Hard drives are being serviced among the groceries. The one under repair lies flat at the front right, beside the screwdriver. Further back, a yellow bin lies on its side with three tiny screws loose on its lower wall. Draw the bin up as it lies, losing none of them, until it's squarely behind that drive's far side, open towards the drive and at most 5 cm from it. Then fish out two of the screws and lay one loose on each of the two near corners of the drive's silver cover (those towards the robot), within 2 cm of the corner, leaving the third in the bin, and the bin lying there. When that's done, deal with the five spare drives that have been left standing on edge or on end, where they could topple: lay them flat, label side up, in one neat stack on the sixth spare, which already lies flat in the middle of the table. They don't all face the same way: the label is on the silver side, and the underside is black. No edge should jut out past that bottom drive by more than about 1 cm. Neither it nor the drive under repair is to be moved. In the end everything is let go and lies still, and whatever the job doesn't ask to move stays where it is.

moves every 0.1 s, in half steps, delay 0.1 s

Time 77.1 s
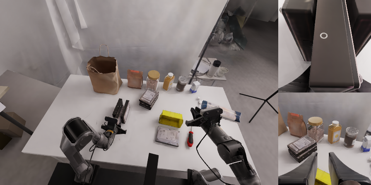C550 R572636336480531593598500521016 L469710352518560578597500477025

L507396510526500494490
L503382512530498494490
L503378512532498494490
L503376514532498494490
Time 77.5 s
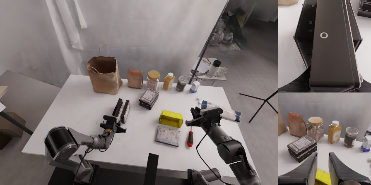C550 R572636336480531593598500521016 L470698351519554582597501477025

L503394514528498492490
L505410514524500494490
L505436512518500495490
L507452510514500495490
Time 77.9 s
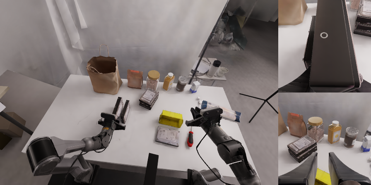C550 R572636336480531593598500521016 L469687352519546587597501478025

L507460510512500495490
L507462512512500495490
L507462512514500495490
L507460514514498495490
